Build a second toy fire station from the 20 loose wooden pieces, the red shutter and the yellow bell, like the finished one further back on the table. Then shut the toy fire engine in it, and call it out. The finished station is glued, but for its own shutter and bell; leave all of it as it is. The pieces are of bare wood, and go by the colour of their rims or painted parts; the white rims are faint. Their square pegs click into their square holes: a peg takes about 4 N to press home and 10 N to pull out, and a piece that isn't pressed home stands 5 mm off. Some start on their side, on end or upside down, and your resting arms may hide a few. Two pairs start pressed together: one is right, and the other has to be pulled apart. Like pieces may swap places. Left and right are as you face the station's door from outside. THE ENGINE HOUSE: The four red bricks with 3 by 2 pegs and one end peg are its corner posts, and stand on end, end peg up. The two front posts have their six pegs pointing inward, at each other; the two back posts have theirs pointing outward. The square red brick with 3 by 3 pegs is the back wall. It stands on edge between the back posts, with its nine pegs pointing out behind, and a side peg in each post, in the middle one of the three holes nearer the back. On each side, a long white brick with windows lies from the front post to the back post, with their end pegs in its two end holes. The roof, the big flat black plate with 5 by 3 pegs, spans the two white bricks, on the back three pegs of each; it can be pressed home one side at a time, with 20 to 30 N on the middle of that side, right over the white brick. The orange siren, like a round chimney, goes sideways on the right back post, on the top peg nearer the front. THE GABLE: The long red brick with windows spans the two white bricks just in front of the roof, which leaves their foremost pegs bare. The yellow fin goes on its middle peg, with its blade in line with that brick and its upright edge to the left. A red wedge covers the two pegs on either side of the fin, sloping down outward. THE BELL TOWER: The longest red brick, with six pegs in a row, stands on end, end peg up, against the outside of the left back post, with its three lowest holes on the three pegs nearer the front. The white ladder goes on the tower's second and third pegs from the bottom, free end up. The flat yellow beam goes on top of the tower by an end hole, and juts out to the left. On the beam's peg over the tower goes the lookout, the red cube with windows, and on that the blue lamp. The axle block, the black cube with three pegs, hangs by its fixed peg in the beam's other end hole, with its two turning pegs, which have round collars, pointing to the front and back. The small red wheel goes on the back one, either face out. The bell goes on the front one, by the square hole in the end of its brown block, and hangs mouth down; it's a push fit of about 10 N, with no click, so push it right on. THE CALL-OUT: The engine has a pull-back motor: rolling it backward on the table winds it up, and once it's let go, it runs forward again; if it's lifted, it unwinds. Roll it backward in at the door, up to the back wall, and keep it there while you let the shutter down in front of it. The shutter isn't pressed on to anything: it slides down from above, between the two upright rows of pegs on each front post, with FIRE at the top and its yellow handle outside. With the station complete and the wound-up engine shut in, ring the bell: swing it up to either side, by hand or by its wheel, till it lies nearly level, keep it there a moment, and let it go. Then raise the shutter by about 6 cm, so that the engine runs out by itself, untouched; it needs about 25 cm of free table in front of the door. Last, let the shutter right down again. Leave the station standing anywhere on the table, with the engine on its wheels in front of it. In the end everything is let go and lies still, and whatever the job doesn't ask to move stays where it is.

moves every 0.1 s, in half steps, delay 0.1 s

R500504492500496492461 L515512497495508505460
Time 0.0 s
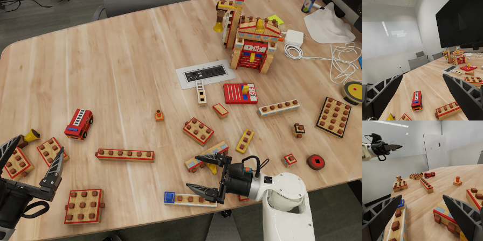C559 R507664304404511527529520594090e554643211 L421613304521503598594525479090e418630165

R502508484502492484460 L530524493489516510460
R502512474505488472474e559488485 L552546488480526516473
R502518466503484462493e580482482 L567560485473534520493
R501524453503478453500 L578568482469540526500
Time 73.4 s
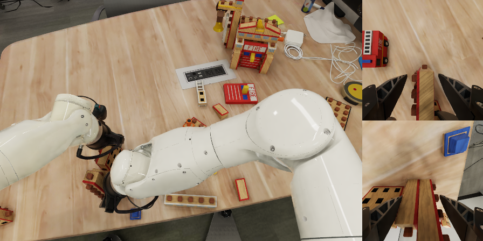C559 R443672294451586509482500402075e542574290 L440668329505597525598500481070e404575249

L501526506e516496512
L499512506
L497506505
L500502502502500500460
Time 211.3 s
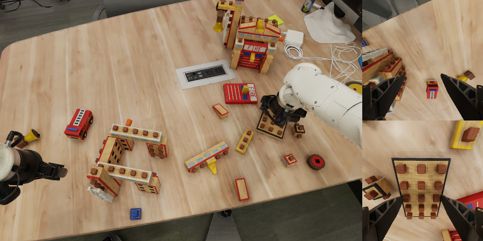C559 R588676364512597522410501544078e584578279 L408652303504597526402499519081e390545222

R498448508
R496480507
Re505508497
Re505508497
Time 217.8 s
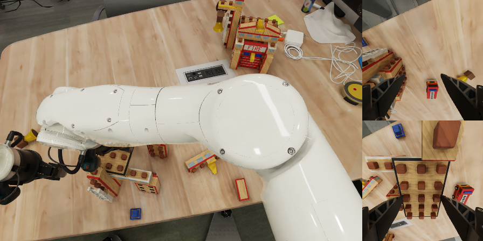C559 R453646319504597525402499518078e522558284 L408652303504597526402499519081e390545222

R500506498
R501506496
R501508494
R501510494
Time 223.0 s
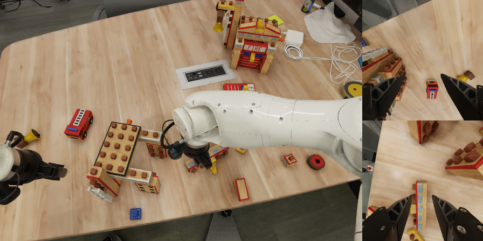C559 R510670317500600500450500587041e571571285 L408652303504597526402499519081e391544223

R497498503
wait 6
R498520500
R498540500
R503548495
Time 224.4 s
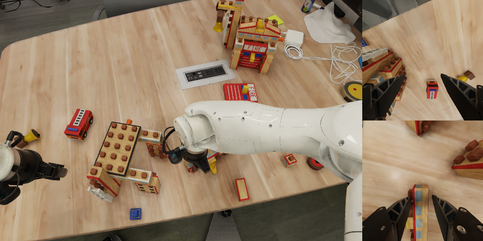C559 R510680318499600500451499587041e569576286 L408652303504597526402499519081e391544223

R504512499
R502506500502500499460
R502504499502500499460
R502502499500500500470
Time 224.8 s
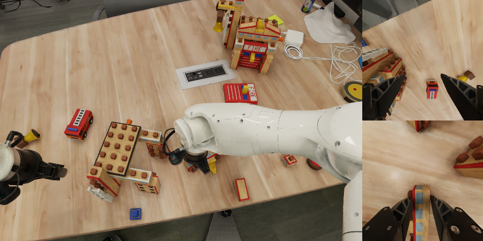C559 R510682318500600501451499587032e569577286 L408652303504597526402499519081e391544223

R502502499500500500470
R502502499500500500470
R502490499
R502476499
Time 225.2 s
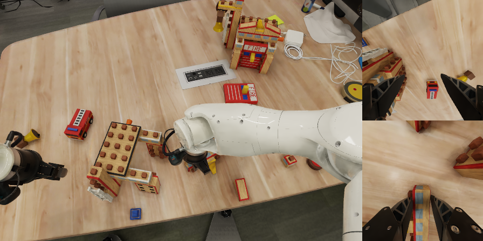C559 R510682317499600501451499587032e569577286 L408652303504597526402499519081e391544223

R501446502
R500426502
R497450505e514486495
R497482505e507502498
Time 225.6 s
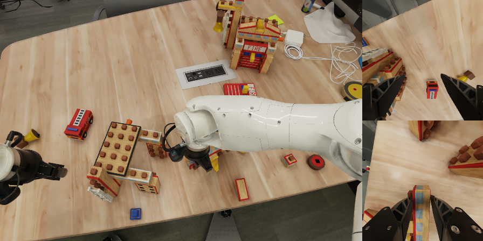C559 R510672317500600501450499587032e571573285 L408652303504597526402499519081e391544223

hold
hold
hold
R487482501496506501490 L518488500502494490479
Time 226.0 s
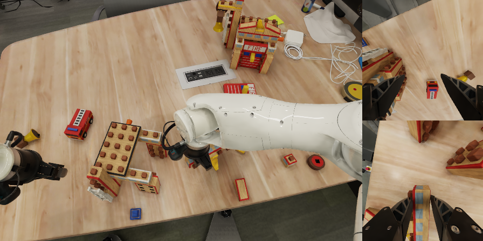C559 R510671317500600501450499587032e572573285 L408652303504597526402499519081e391544222

R477466501493512502490 L535476498502490482478
R458442502490520506490 L562460498504484468488
R448428502488528507490 L581448497503478460500
R435410505486532509490 L596436496505472452500
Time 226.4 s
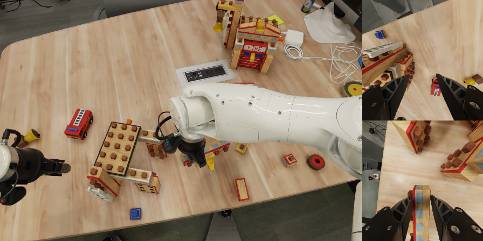C559 R505664316497600494461505592032e570571286 L418646302518594528402516508060e389544218

R429402504482536508490 L608428495505470446500
R427398505483536510490 L611426493505470444500
R427398505483536510490 L611426493505470446500e473536450
R429398504483536510490 L611426492505472446500e474544455
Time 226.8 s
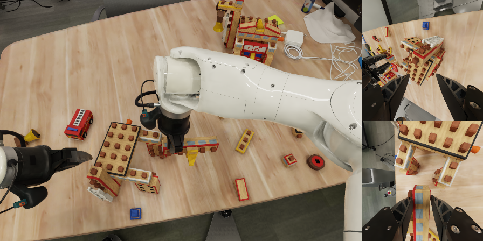C559 R491644316488598482486516598032e563566288 L439631302545580539416553488060e385546210

R427398503483536510490 L613426490505472444500
R434408503484534508490 L603434490504474448500
R439414504484532508490 L595440488503476451500
R459432509491526504490 L578452490503480462500
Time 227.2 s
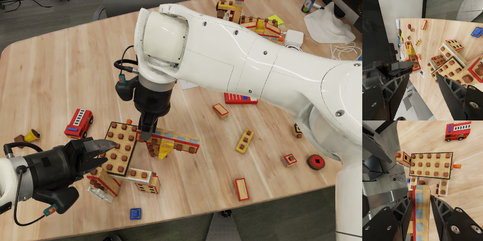C559 R476625315475593472510531595032e554558288 L460616302562557554447581475060e382553203

R471446511494520501490 L566462489503486470500
R480464506496514499490 L545476490501492480500e495518503
R486476505498510500490 L531486491499494487500e497516503
R497490503 L515492497500496492500
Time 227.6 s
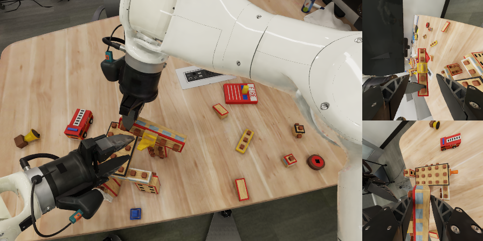C559 R470614316470591471521536591032e547546285 L471609301566544561467590472060e381555203

L507498496
hold
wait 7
L513508515
L526518531
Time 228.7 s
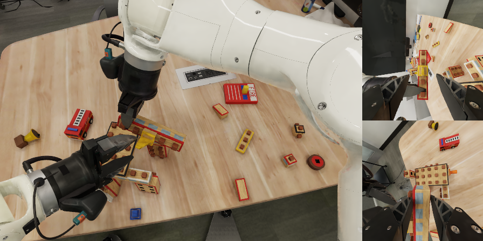C559 R470614317470591471523536590032e546545284 L473609301567542562470591472060e381556205

L530524536498500501500
L529524534
L522518528
L518514521
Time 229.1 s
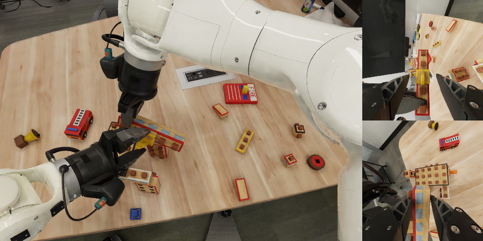C559 R470614317470591471523536590032e546545284 L479613307567542561469591471060e385553216

L511508513
L506504510
L501500506500500500460
L499500504500500500460
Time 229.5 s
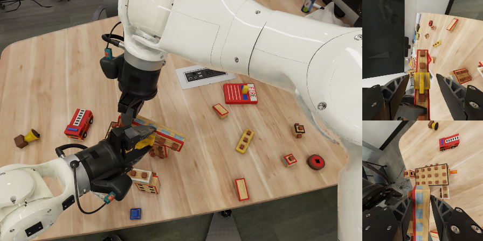C559 R470614317470591471523536590032e546545284 L481614309567543561469591471053e387553221

L500500502500500500460
L499500504500500502470
L499500504500500502470
L498500501500500500470e496508499
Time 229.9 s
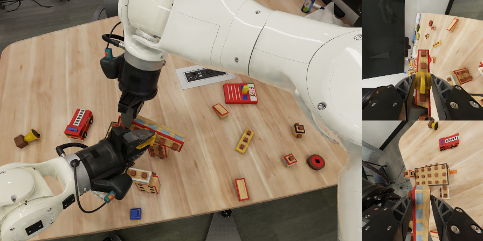C559 R470614317470591471523536590032e546545284 L482614309567543561469590471030e387553221

Le497508497
hold
hold
hold
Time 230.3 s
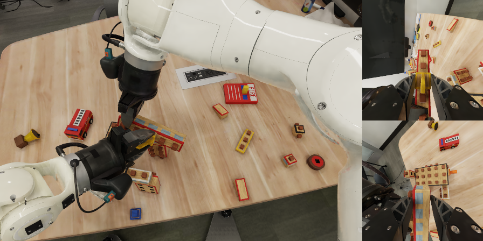C559 R470614317470591471523536590032e546545284 L482614309567542561469591471030e386553221

R500500500500500500514
R500500500500500500512
R500500500500500500510
hold
hold
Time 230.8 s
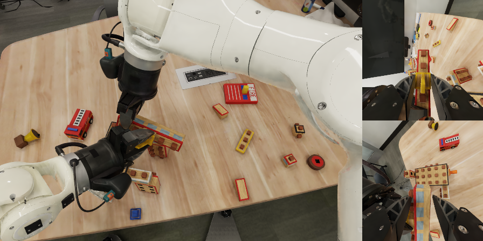C559 R470614317470591471523536590042e546544284 L481614309567543561469590471030e386553221

hold
R507482506
R512464511
R510464517
R509474513e483470486
R512478511e481468483 L500504502495490497490
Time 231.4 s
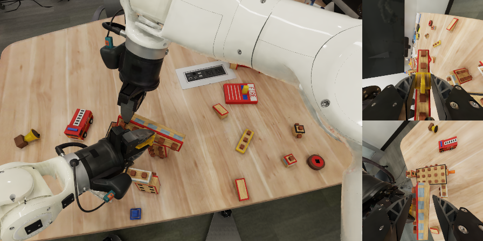C559 R471608318469590471522537590042e545542283 L481614309567543561469590471030e386553221

R517474514 L495508503490482491490
R530470511502492500500 L496512501481472485490
R542466504503484503500 L493516504476464480490
R569478494505474503500e538466478 L493518504471458477490
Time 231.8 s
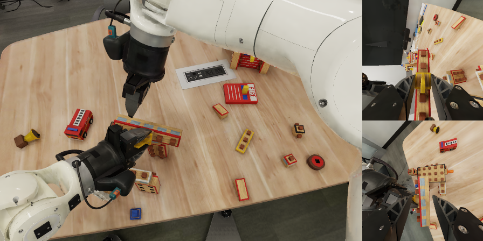C559 R476602319470590470518536591042e545536280 L479616311559544568483589457030e386555222

R589492480507464506500e557466477 L491522504467452474490
R610500471507456506500 L495518503467452474490e501540523
R621498465508450508500 L495520503467452474490e504546526
R622498463508448510518 L497518505468452472490
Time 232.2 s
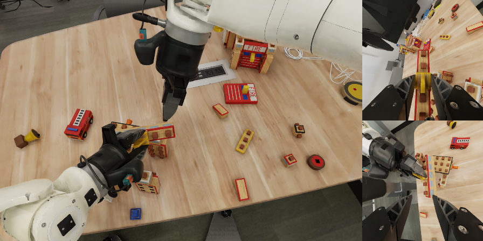C559 R495600315475591466488532594042e557531275 L476621312541552575519576437030e387561225

R620498463506448510518 L497520505468452472490
R613512465508446508509 L492518508470452472490
R608524468508446508500 L492518508468452472490
R578566473506446510500 L491518510467450474490
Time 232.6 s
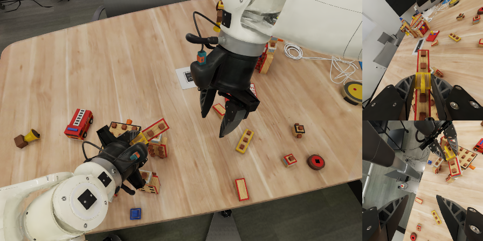C559 R519602308483592464449524583060e574531269 L473626313525564573556552436030e389569232

R556602482508446508500 L493516511469450474490
R542622481506446508500 L493518511470450472490
R537620482504448507500e510532517 L491518510468450472490
R537622484504448507500e508534518 L491516512469454474490e522496528
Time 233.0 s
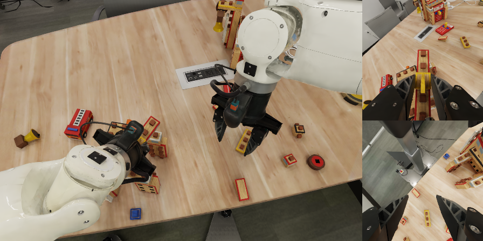C559 R531622305492594466419514556060e582536269 L471630314513577563586523454030e394574239

R539622485504448507500 L491514512473456477490
R539624483504448509500 L491522512481466483490
R540624481504448509500 L496532509486476489490
R536614480504452507500 L498538501489486493490
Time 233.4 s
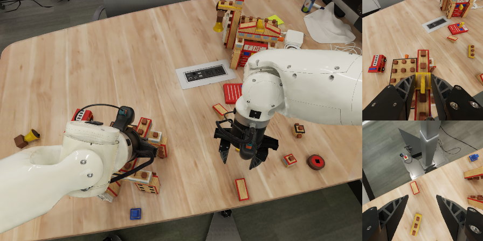C559 R539646303499595470402506520060e584545272 L469634315509585551597503477030e397574243

R529604482502456507500 L500532502497496497490
R522584487502464507500e523566506 L502520500
R521570489501472504500e525560500 L500508498
R511546490501480504500
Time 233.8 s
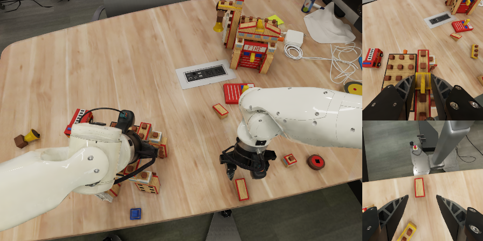C559 R545666301504596474401502490060e588556274 L469640315509587549598500481030e398577243

R508532494501488502500
R503514497500494502500
R501506494
hold
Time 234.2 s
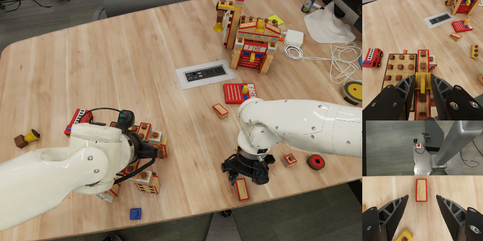C559 R546671300505597475402500482060e590561274 L469640315509587549598500481030e398577243

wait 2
L497502505502498500490
L494502509
L495504505
L498506501
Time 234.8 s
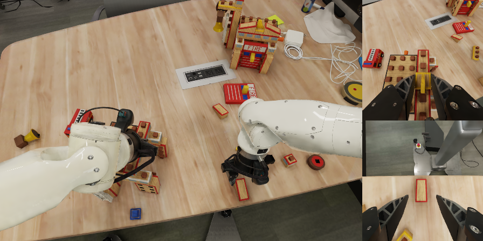C559 R546671300505597474402500482060e590561274 L468640317509586550598500482030e398577243

L499506498
L500506498
L500506498
L500508498
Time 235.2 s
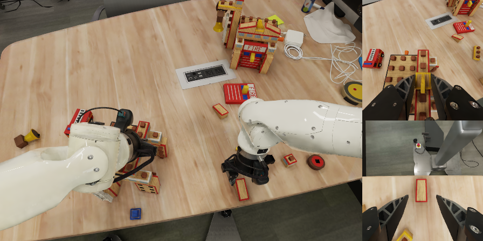C559 R546671300505597474402500482060e590561274 L468640317509586550598501482030e398577243

L502508499
L500508498
L500506498
L500506498
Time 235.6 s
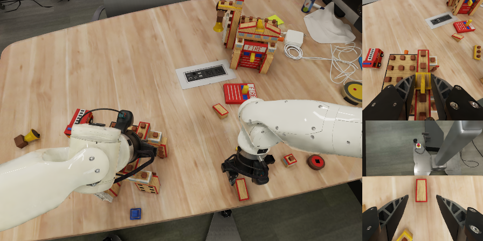C559 R546671300505597474402500482060e590561274 L468641317509586550598501482030e398577243

L500506500
L500506500
L500506498
L500506498
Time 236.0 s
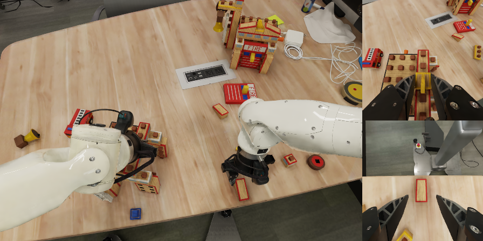C559 R546671300505597474402500482060e590561274 L468642317509586550598500482031e398578243

L500506498
L500504498
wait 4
L500504498
L500504498
L500506498
L500506498
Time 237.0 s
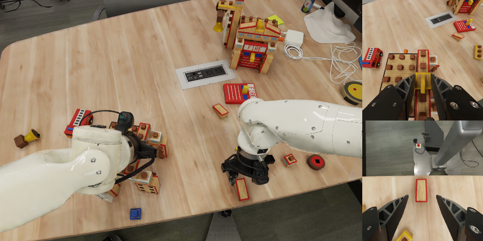C559 R546671300505597474402500482060e590561274 L468642317509586550598501482031e398578243

L500508498
L501508496
L501508496
L501510496
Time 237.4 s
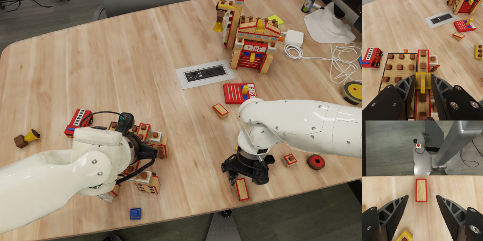C559 R546671300505597474402500482060e590561274 L468643317509586550598501482031e398578243

L501512494
L501512494
L499512494
L499514494
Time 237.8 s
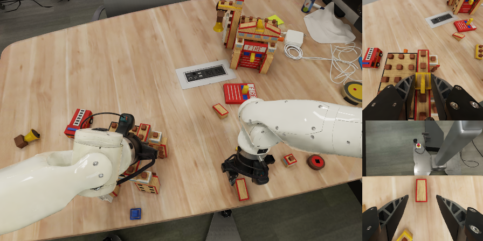C559 R546671300505597474402500482060e590561274 L468644317509586551598501482031e398579243

L500516492
L500516492496500499490
L500512492
L502512492
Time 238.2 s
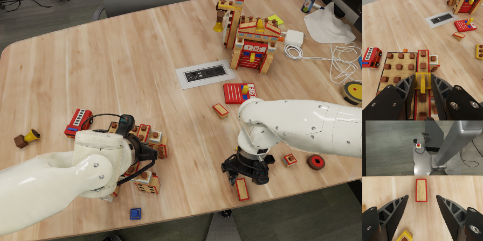C559 R546671300505597474402500482060e590561274 L468644317509585551598501482031e398579243

L502512492
L500512492
L500512492
L500512492
L501506496
L500500500498500500490
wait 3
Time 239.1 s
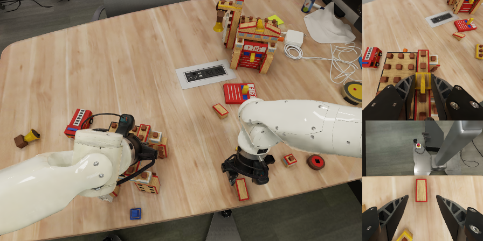C559 R546671300505597474402500482060e590561274 L468644317509586551598501482031e398579243

hold
L500502500500500500514
L500502500500500500512
L500502500500500500510
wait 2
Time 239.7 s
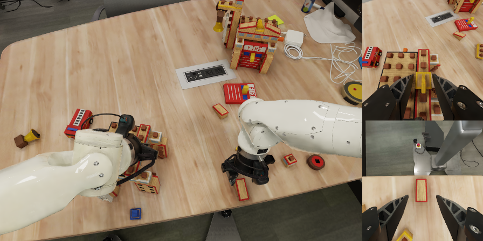C559 R546671300505597474402500482060e590561274 L468645317509586550598501482041e398579243

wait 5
R501520496
R502538490
R504546484
R501544486
R500536490
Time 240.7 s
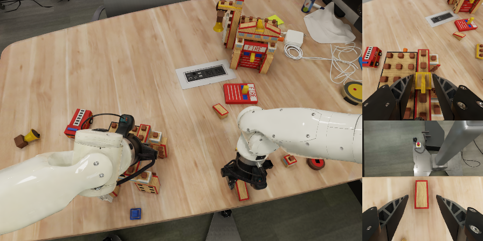C559 R547679298505597474402500482060e589564275 L468645317509586550598501482041e398579243

R500526492
R499516496
R499510498
R500504500500500500460
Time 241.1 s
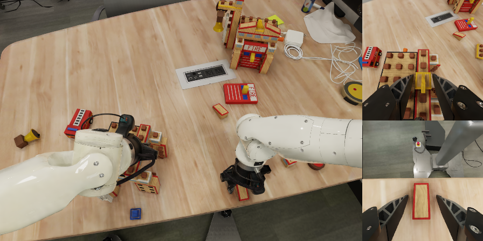C559 R547683296505596474402500482060e588567276 L468645317509586550598501482041e398579243

R500502502500500500460
R500500502500500500460
R498500500500498500470
R498500500500498500470
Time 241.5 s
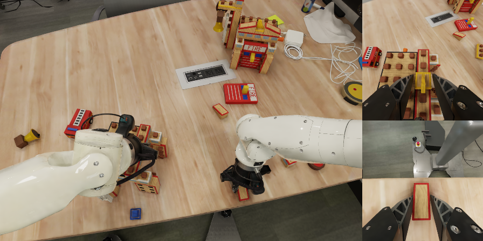C559 R547684297505596474402500482031e588567276 L468645317509586550598501482041e398579243

R498500500500500500470
R498486500
R500472500
R501448502
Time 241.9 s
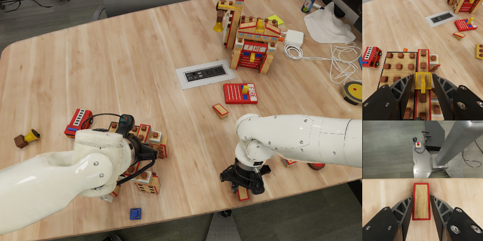C559 R547682296505596474402500482031e589566276 L468645317509586550598501482041e398579243

R502430500
R499454504
R499486504
hold
